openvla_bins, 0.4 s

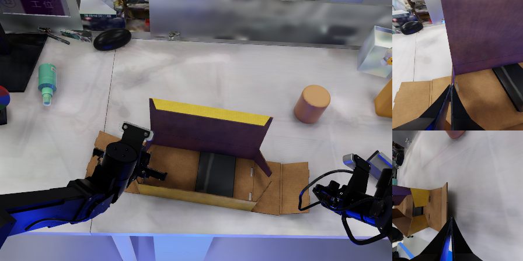R 286 145 879, -46 -13 88, 78 42 47, 0. L -128 46 885, 24 -39 89, 93 34 -11, 2. Camera 857, 7 -51 -86

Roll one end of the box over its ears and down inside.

125 132 137 132 126 131 0 128 128 128 128 128 128 0
